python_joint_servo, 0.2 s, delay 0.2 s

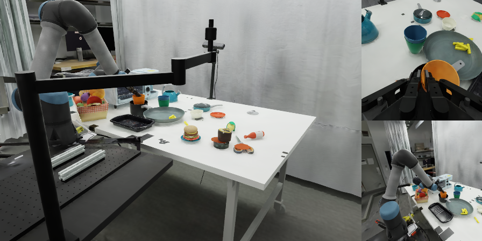R joints -169 -60 116 -172 -128 45, 595 95 121, 44 -55 -71, -70 -70 10, 8. Camera -576 -1071 524, 77 55 -33, 58 -81 0
arm.servo_j([-2.952, -1.039, 2.029, -2.998, -2.236, 0.778])
arm.gripper.move(0.008)

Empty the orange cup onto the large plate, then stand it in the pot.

arm.servo_j([-2.945, -0.953, 2.035, -3.096, -2.259, 0.775])
arm.gripper.move(0.000)
